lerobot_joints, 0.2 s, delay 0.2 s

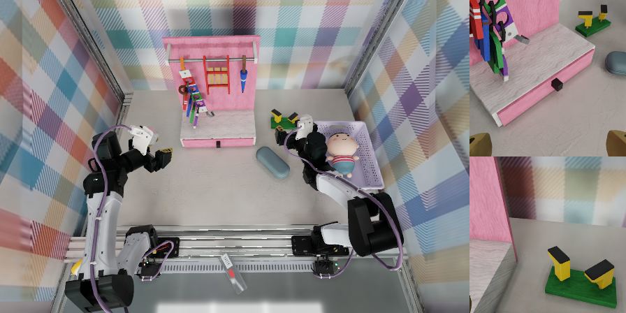R joints 13 75 31 32 0 1, 396 -217 203, 96 20 -20, 20 -98 -2, 92. L joints 8 49 52 -37 41 24, 267 232 282, 71 -57 -42, -62 -78 1, 64. Camera -161 1 954, 50 0 -87, -1 -100 -1
{"right_j1.pos": 13.4, "right_j2.pos": 74.6, "right_j3.pos": 31.1, "right_j4.pos": 32.4, "right_j5.pos": 0.4, "right_j6.pos": 1.4, "right_grip.pos": 99, "left_j1.pos": 8.0, "left_j2.pos": 48.8, "left_j3.pos": 52.2, "left_j4.pos": -37.1, "left_j5.pos": 40.9, "left_j6.pos": 24.2, "left_grip.pos": 69}

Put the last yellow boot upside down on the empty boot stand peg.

{"right_j1.pos": -1.2, "right_j2.pos": 56.9, "right_j3.pos": 40.2, "right_j4.pos": 3.3, "right_j5.pos": -37.1, "right_j6.pos": -8.2, "right_grip.pos": 100, "left_j1.pos": 8.0, "left_j2.pos": 48.8, "left_j3.pos": 52.2, "left_j4.pos": -37.1, "left_j5.pos": 40.9, "left_j6.pos": 24.2, "left_grip.pos": 69}
